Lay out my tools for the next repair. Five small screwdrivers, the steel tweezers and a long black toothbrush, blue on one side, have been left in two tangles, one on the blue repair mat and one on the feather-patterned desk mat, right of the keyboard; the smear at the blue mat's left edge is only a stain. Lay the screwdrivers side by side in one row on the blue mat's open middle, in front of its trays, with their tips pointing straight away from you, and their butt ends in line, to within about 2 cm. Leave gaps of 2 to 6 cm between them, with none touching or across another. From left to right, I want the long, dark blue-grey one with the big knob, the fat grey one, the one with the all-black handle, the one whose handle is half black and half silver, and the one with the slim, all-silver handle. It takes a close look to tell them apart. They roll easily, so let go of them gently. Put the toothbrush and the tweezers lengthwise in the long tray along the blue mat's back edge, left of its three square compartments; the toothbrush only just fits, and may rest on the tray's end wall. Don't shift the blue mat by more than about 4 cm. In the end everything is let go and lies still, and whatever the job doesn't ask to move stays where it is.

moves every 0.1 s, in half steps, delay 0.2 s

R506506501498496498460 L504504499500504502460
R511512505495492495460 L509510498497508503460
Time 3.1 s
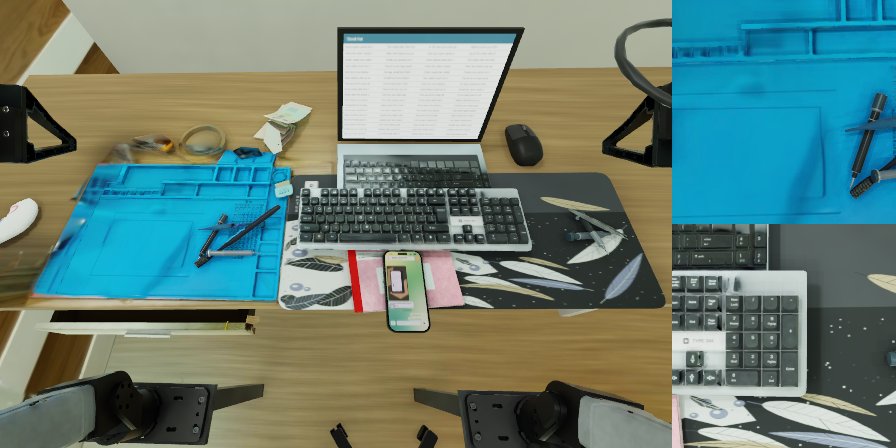C564 R585563303498588548600502499098 L414563307501588547600500498098

R528530511490480490460 L521522497493520511460
R541546518485472484468 L531530497490530516473
R550558522480462481478 L540536497489538520482
R550562524480454481493 L539536499489542522495
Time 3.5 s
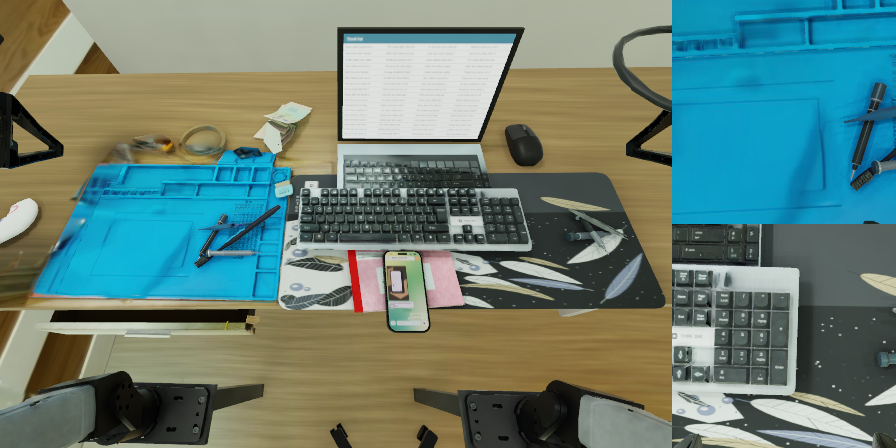C564 R588565304499589546600499503042 L416566306501590544600502493043

R552560522480448481500 L539538499489544522500
R553560520480446481500 L537540500489544522500
R551560520479444483500 L538544503489544520500
R550558522479444483500 L538544503487546520500
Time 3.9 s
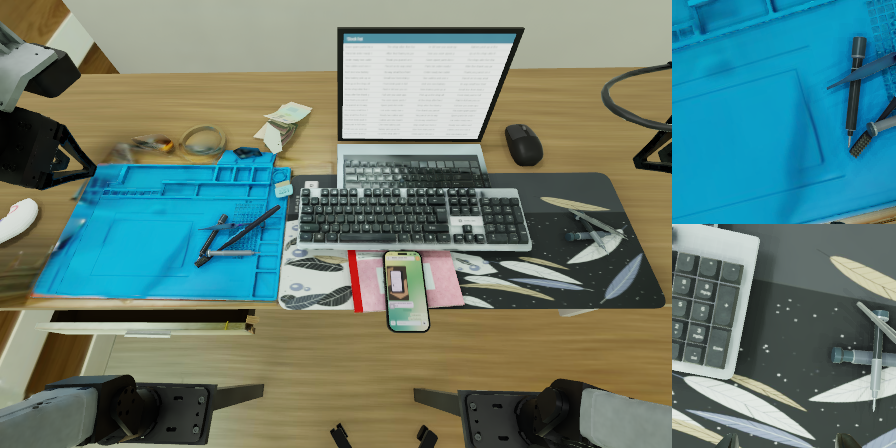C564 R597575307500594535597492522028 L424572305502593536595510470032

R555556521479444483500 L540544503488546518500
R559550522481444483500 L540542503488548518500
R559548520481444485500 L541544501488548516500
R559548520480444487500 L541544501489548514500
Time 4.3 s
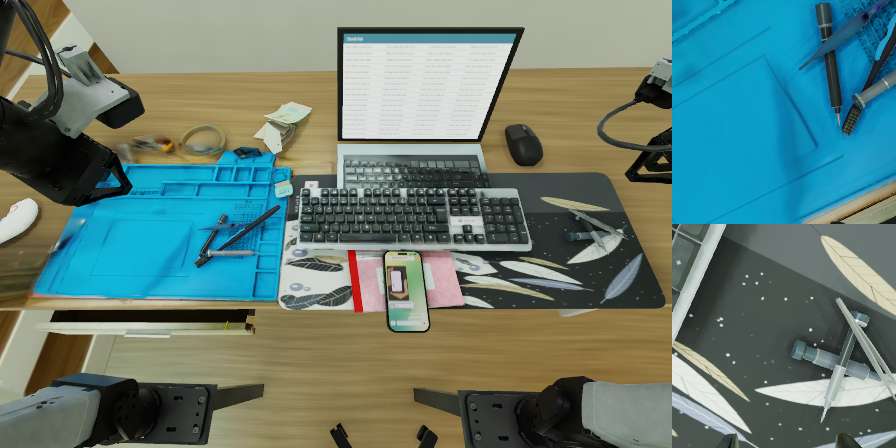C564 R605586311499597522588491546028 L431579304501596528584515448032

R558552517478444489500 L541544501487548513500
R558552515477444491500 L541544501487550511500
R555552512477446493500 L543546500487550511500
R552550508477448495500 L544546498485552511500
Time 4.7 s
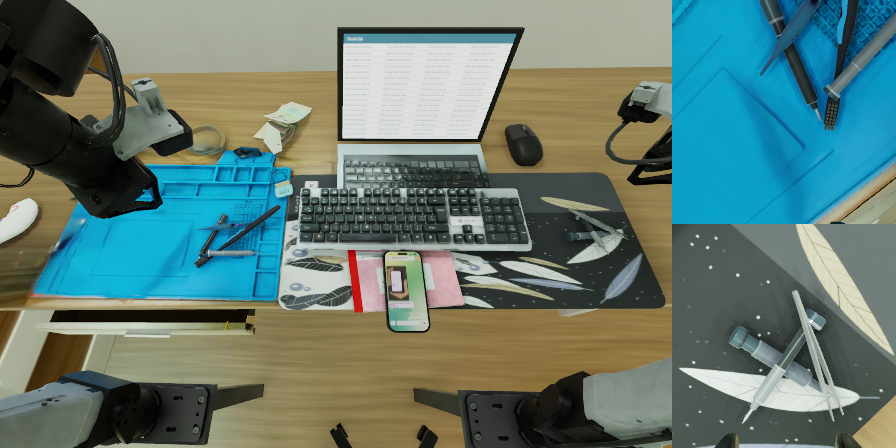C564 R615595316500599513573491568028 L437586304500598520568515428032

R537538498478456497500 L546546496486552509500
R525526491482466500500 L544546498486552507500
R510512484485478501500 L542546495487550505500
R502504482487486503500 L540540495487546503500
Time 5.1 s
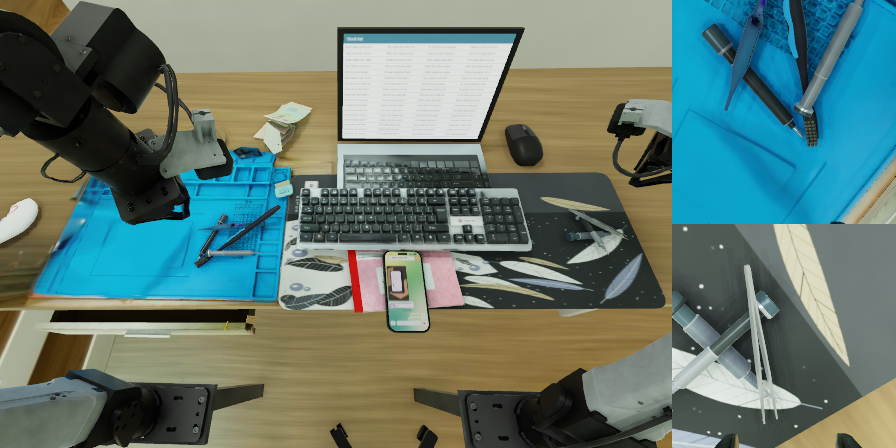C564 R624603321502600506556494583028 L444593304499599513546512412032

R496502481489492504500 L534532495487538501500
R496502481488496506500 L530528493488532499500
R494504480488496506500 L527524492490526500500
R494504480488498506500 L525520491490524498500
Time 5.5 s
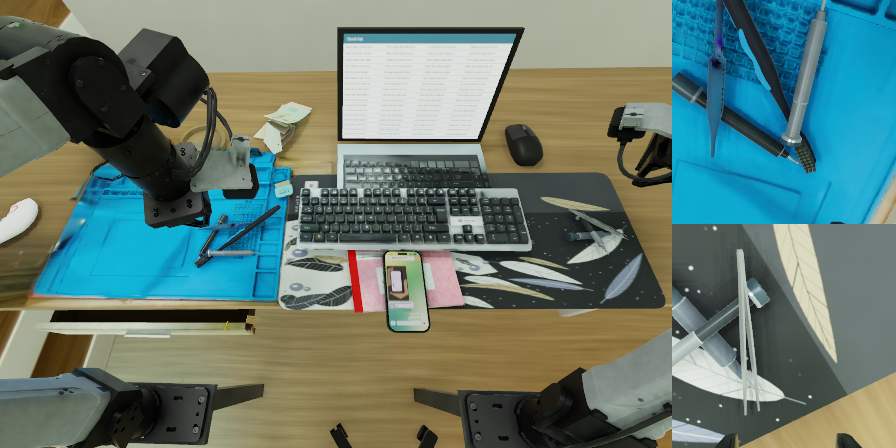C564 R625604321503600505550494586028 L449599304498600507527508404032

R494504482491498504500 L523520489490522498500
R495502485493500503500 L521520490488520497500
R498500491 L517516489490514498500
R499500496 L517516489490514498500
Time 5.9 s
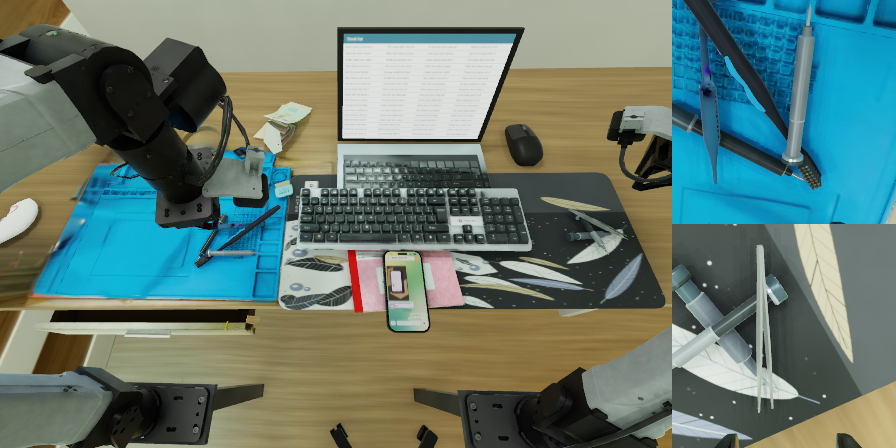C564 R625604320502600501549498587028 L452602304497600505516506401032

L519514488491514496500
L517512488491512496500
L513510489491508496500
L511508488491506496500
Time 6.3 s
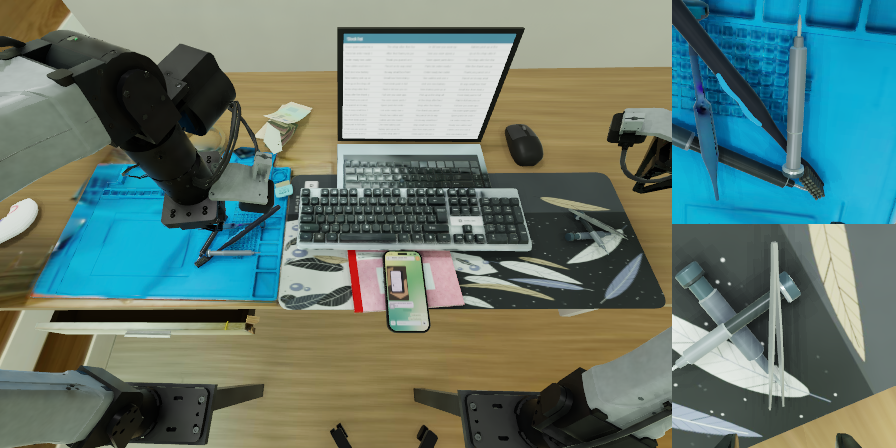C564 R624604319501600499549500587028 L454603304497600504510504401032

L509506490493504496500
L509506490493504496500
L509506490493504496500
L507504489494502499500
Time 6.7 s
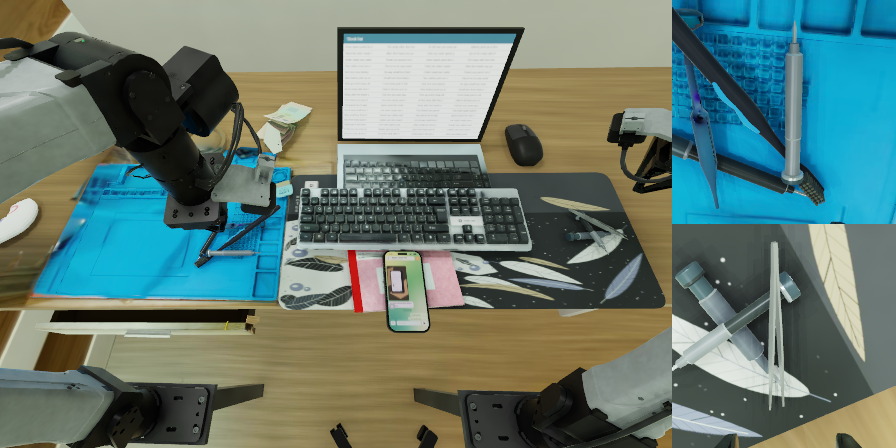C564 R624604319501600499549500587028 L454604304498600503508503400032

L504504493
L503502495
hold
hold
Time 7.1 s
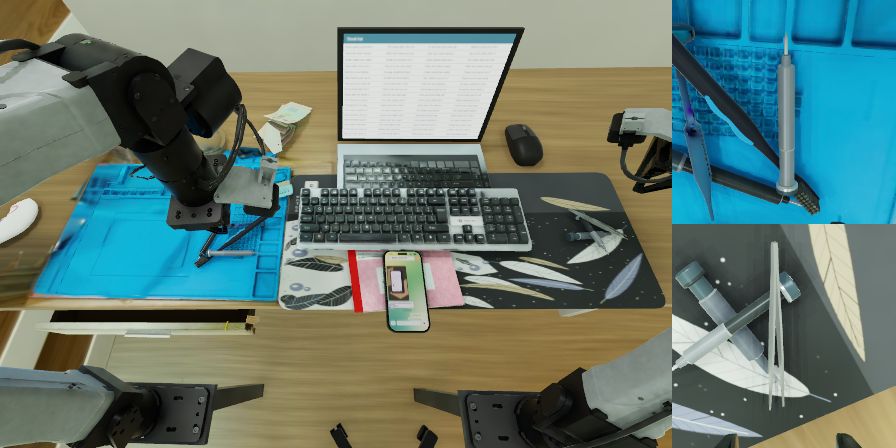C564 R624604319501600499549500587028 L455604303499600501507501400032

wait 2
R497512503502500502500 L498512498
R495524505503500505500 L498524498499500504500
R486550507506502510500 L498552498498500510500
R477570509509502514500 L501572504501498513500
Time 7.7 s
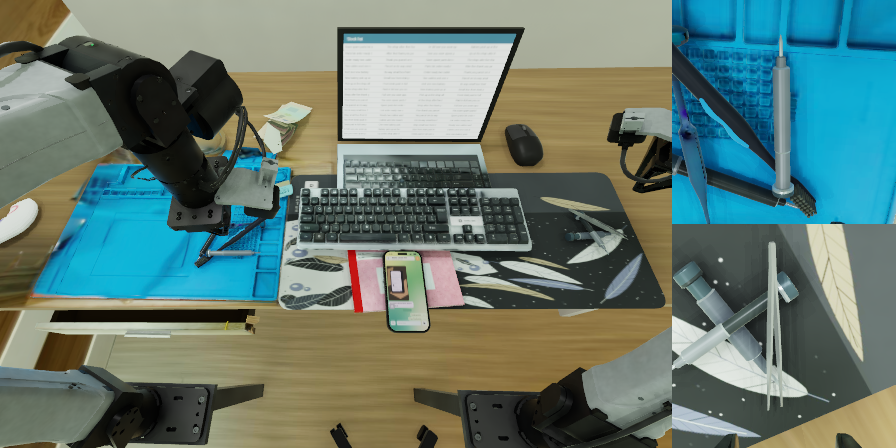C564 R624605319501600500549500587028 L455605302499600500507500400032

R476562513513502515500 L500568508503498513500
R481556522518502512500 L498570516508496512500
R483552529520502511500 L499566522512496511500
R482554525518502510500 L499568520511496513500
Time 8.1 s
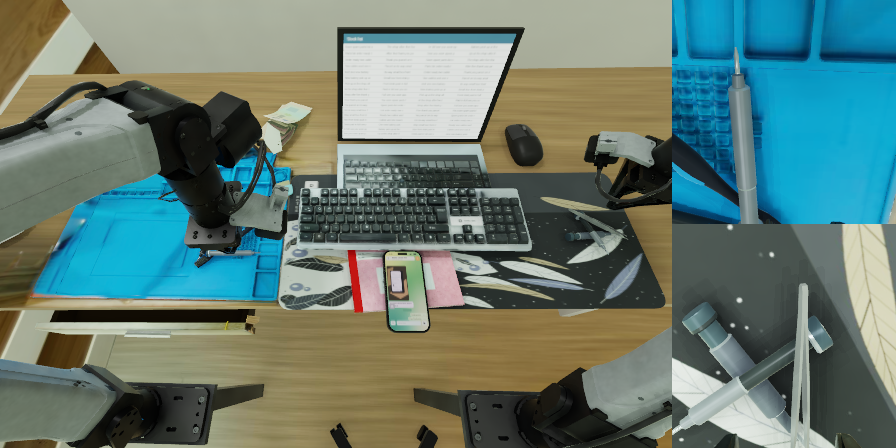C564 R622617317495600498549504587028 L456616299493600494506495400032

R486534524517502508500 L499546520512498509500
R491528521515502507500 L500536525513498505500
R494526519511502505500 L499530524512498503500
R493532511507502506500 L497534520509498504500
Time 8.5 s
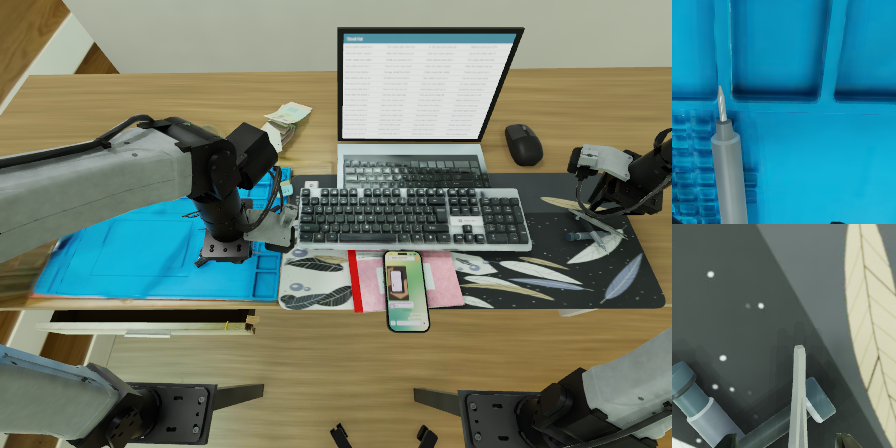C564 R620625319491600503549502587028 L456627299488599495506495400032

R492530508505502505500 L496530516507498504500
R492530506505502507500 L496524516507498504500
R491528504503502507500 L498518516510498502500
R491528504503502507500 L498516516508498502500
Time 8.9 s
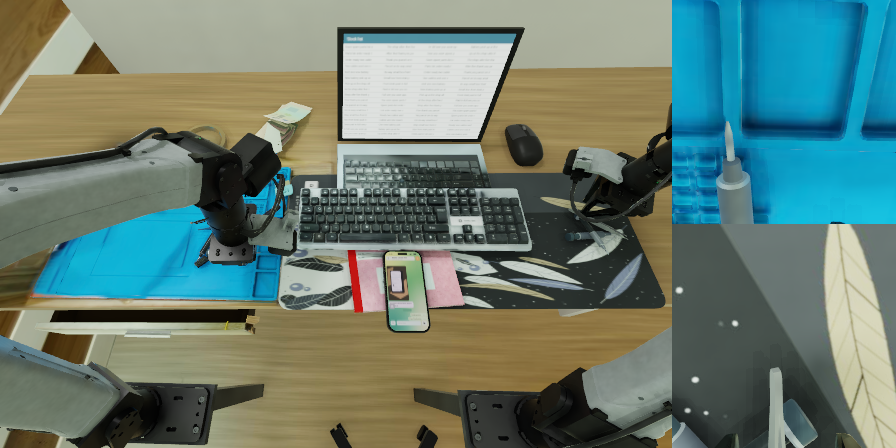C564 R620628320492599506550499587028 L456632300488599496506496400032

R491524502501502506500 L497512514508498502500
R489524502501502506500 L497514514505498503500
R489524502501502506500 L495516511505498503500
R488526499501502506500 L495516511505498503500
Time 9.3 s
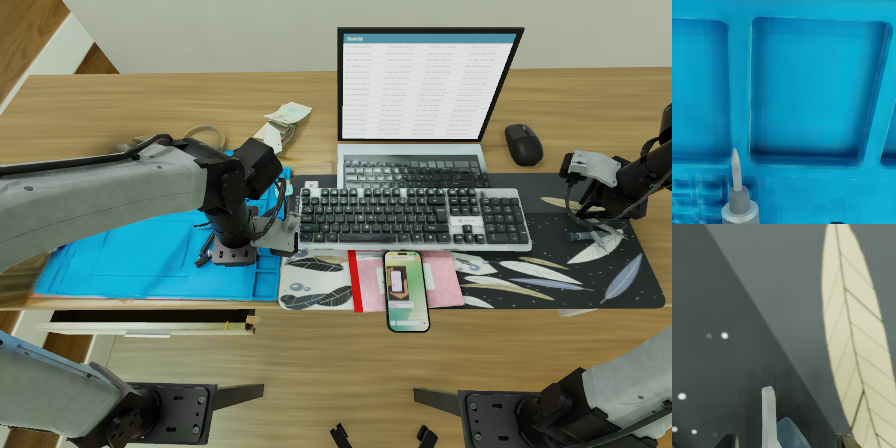C564 R620631321492599506550498587028 L456634300488599497506498400032

R490522500501502506500 L496510509505498503500
R490516500501502506500 L495504511505498503500
R490512500501502506500 L495502511505498503500
R488510499501502506500 L495502511505498503500
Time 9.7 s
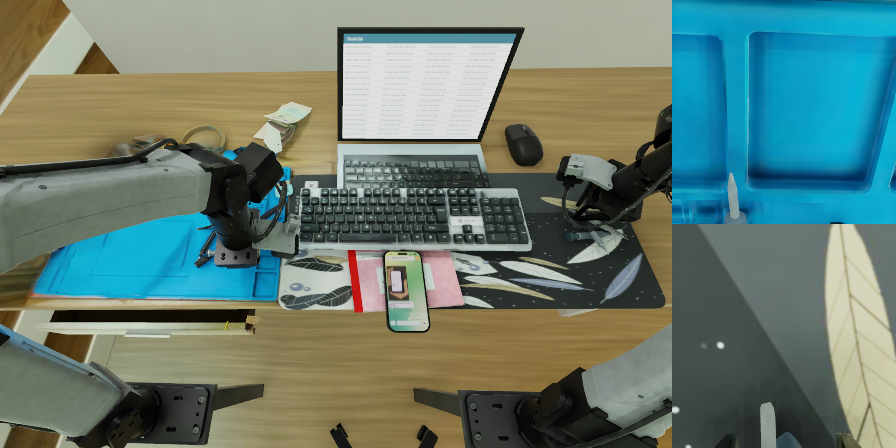C564 R620633321492599507550498587028 L456636300488599497506497400032

R488510499501502506500 L495502511505498503500
R488510497500502508500 L495502511505498503500
R490508498501502506500 L496502509505498503500
R492506500 L496502507
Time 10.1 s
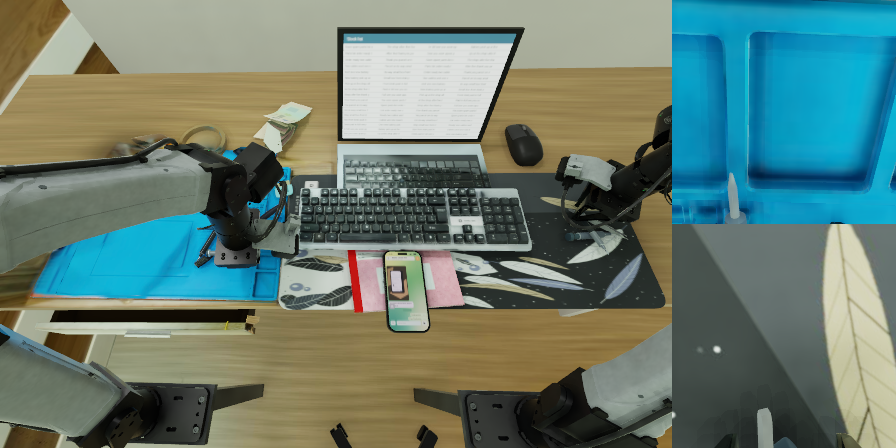C564 R620633321491599507550498587028 L456636300488599497506498400032

R496504499 L496502507
L496502507
L497502505
L499502506
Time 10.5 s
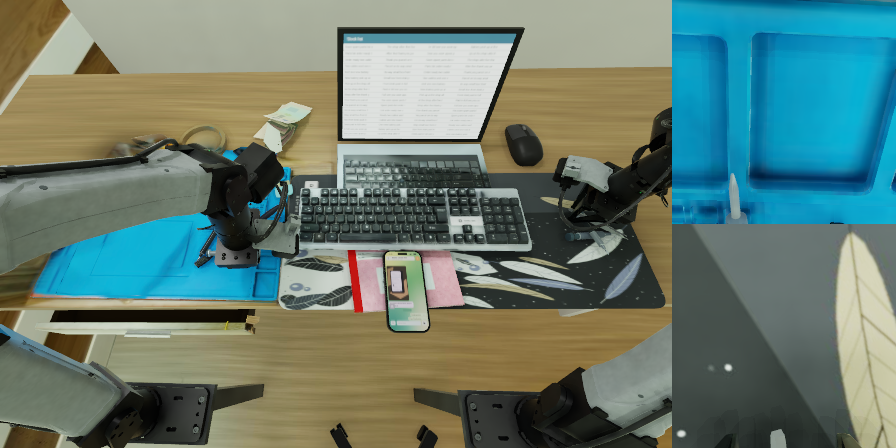C564 R619634321489599507550499586028 L456636300488599497507498400032

L499502504
L499500504
R500500500498500500472 L499500504502500500468
R500500500498500500472 L499500504502500500468
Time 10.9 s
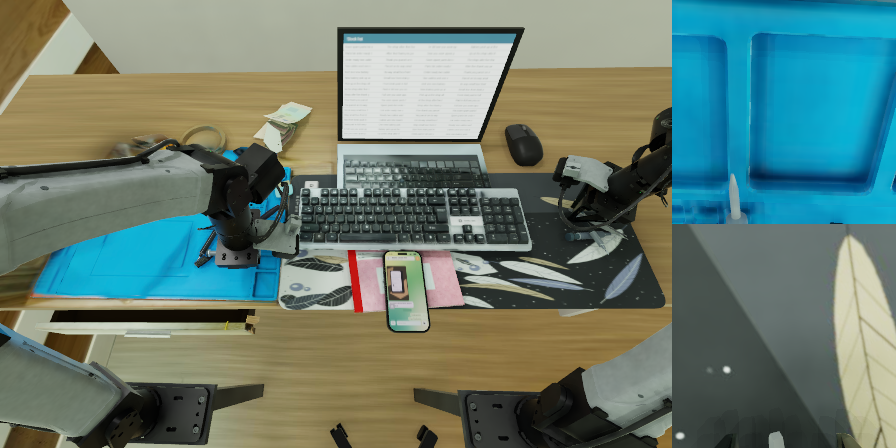C564 R619634321489599507551499586028 L456636300487599498507498400032

R500498500500500500489 L501502496498500500487
L500502492496500499491
L499500494496500499491
L499500494496500499491
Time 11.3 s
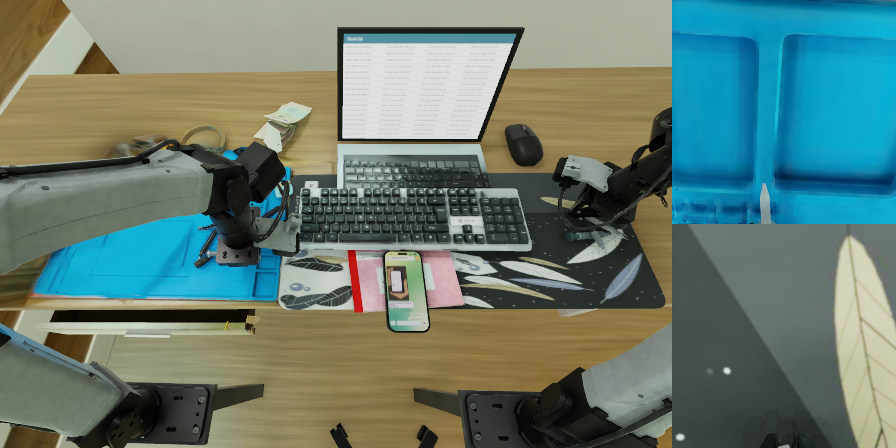C564 R619634321489599507551499586005 L456636302487599500506501400009

L500500492
L500500492
L499500494
L499502494
L500500492
L500500492
L500502492
L500502492
R500484500 L500486492
R500470498 L500470492
R490432500504506501496 L491442496498488498491
R479396501508510502496 L485414501501476496491
R459384501516520504496 L479410503502466492491
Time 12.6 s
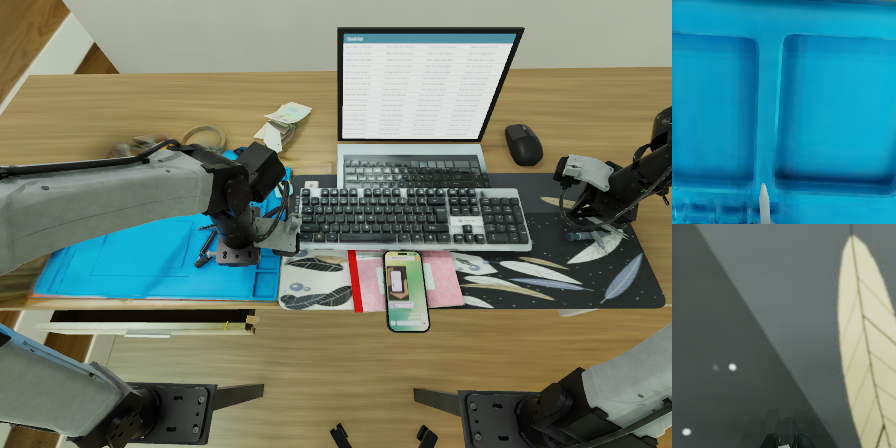C564 R619633321488599506551500586005 L456636302486599500507501400009

R442380503523528505496 L475420502504460491491
R437404504523526507496 L475442494500464492491
R423428503521528515496 L475458492499462494491
R417444504522532521496 L476462497502458492491
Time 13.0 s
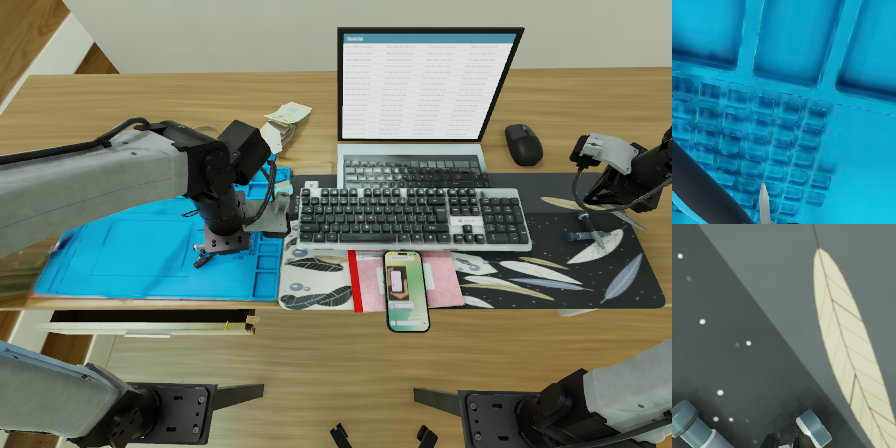C564 R615619321489598514559495580005 L452628305487599501522504403009

R432458503518528519496 L484462498502464490491
R429450513524528520496 L484462500505460489491
R426446520528530521496 L482466500505458489491
R434456518527526518496 L488466497503464488491
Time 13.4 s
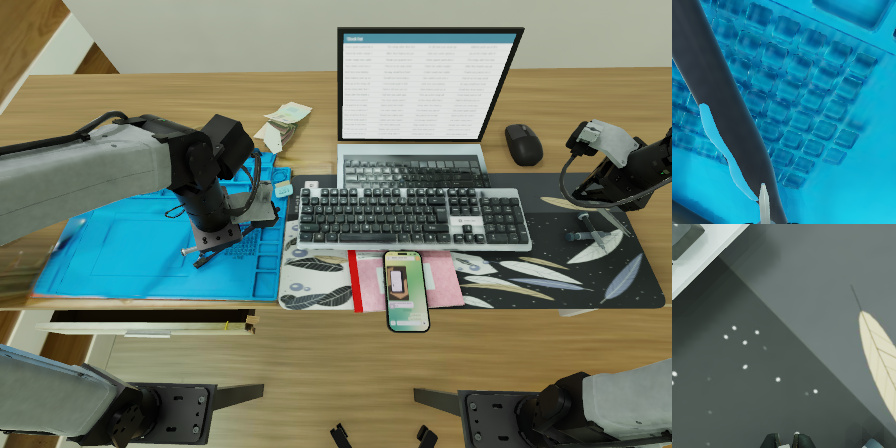C564 R604612319484596522570496571005 L447628305486599499540505409009

R426456520526526522496 L486470497503462488491
R421458523527528527496 L486470497503460486491
R431464523525522524496 L488472497503466486491
R423464521524522528496 L488472499503462486491
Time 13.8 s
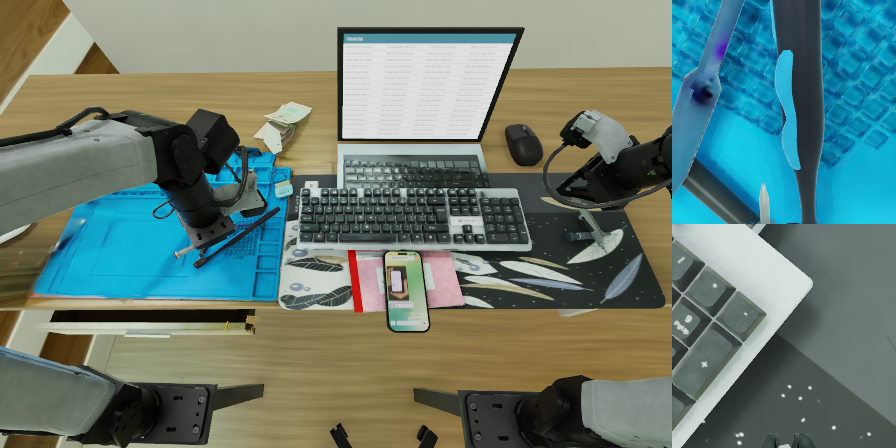C564 R594608319478593531579499561005 L443627307487599499557507418009

R418464524526524531496 L488474499505460487491
R425468522524520528496 L492474498505464487491
R419466522523520532496 L488474499505462487491
R418464526523520536496 L488474499505460487491
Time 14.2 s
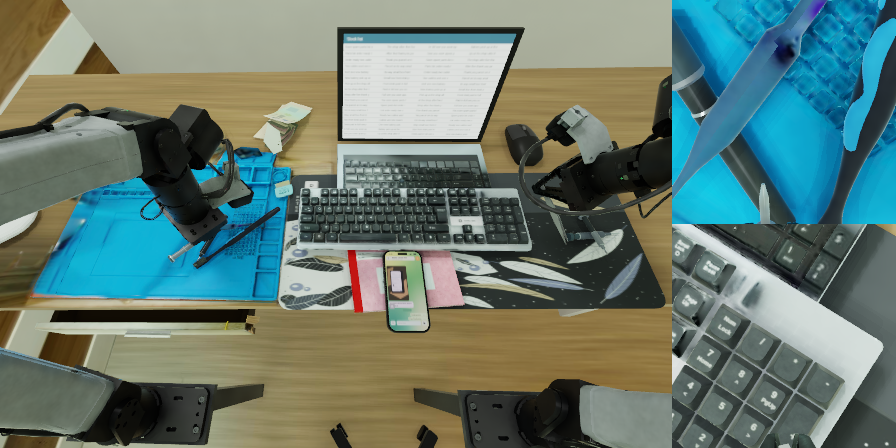C564 R582607319470588538586507551005 L438627308489599499571507430009

R424468526521516532496 L490476498503464486491
R418464524521516535496 L488476497503462486491
R414462525520516539496 L488476499503460486491
R425462524519514535496 L490476500503464486491
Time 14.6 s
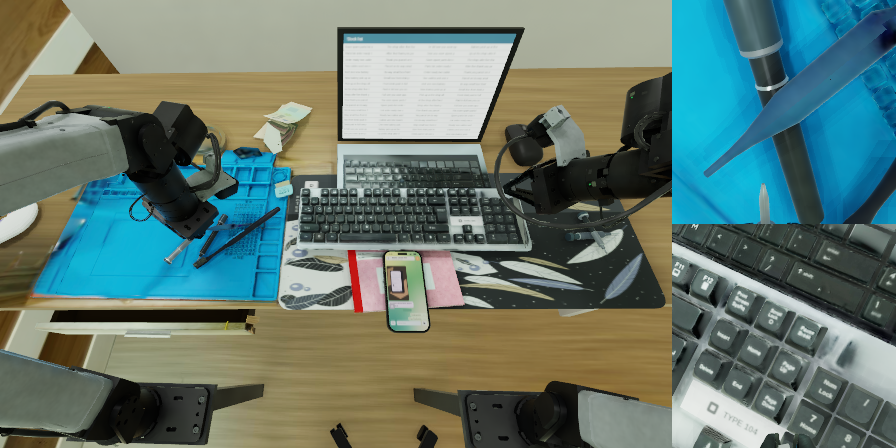C564 R571607319461581544588518543005 L435627309490600498583507445009

R420460525518512539496 L489476502505462487491
R416458526517512543496 L489478504505460487491
R425458522516508537496 L491478502505464489491
R417456520515506540496 L489482504503462488491
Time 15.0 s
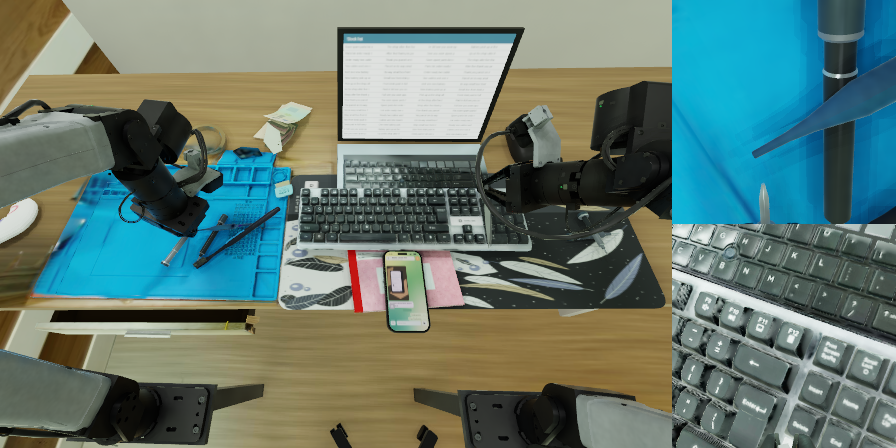C564 R559607319452574547587533537005 L431627309492600498592506462009

R415452522515506542496 L488488506503458486491
R424454519514504538496 L491490504503464486491
R420452519511504542496 L493508505503468488491
R415450520511504543496 L497528503501472488491
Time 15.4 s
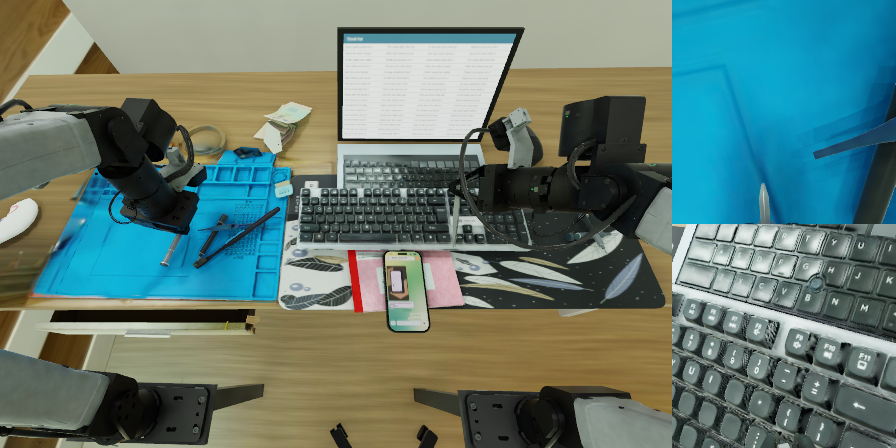C564 R547607320442566548581549532005 L427627310494600498598505481009

R425456516510502537496 L500530498498478489491
R423458515506498538496 L505524497498484489491
R428460518504498538496 L510512500502492490491
R429464516504496538496 L512510501502496490491
